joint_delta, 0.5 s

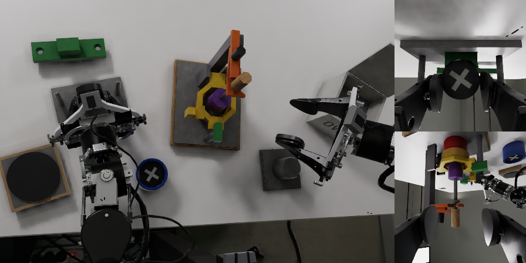R joints 7 52 -28 116 48 31 -30, 259 -90 197, 40 77 -49, -88 47 1, 64. L joints 9 -11 0 91 -11 11 23, 323 233 46, 82 21 -54, -25 97 0, 47. Camera 145 200 707, 17 -25 -95, -2 -97 25

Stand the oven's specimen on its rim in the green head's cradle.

R500500500500500500500501 L499496501490494494496483
